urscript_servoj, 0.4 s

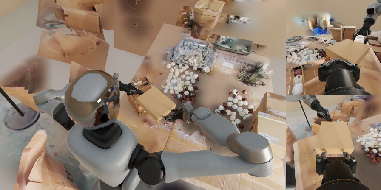R joints -119 -38 59 115 81 -6 -22, 425 -88 239, 21 68 -70, 96 -29 0, 71. L joints 62 -28 -13 -109 -47 20 37, 480 122 245, 44 -81 -39, -88 -48 0, 0. Camera -228 -316 1273, 53 33 -78, 53 -85 0
servoj([-2.0856, -0.6695, 1.0318, 2.0004, 1.4071, -0.1103, -0.3787]) # right
rq_move(77) # right
servoj([1.0846, -0.4815, -0.2340, -1.9025, -0.8162, 0.3462, 0.6406]) # left
rq_move(255) # left

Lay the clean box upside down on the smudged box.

servoj([-2.1317, -0.7189, 1.0857, 1.9991, 1.4647, -0.0995, -0.3157]) # right
rq_move(80) # right
servoj([1.0500, -0.4738, -0.2239, -1.8502, -0.8056, 0.3287, 0.7015]) # left
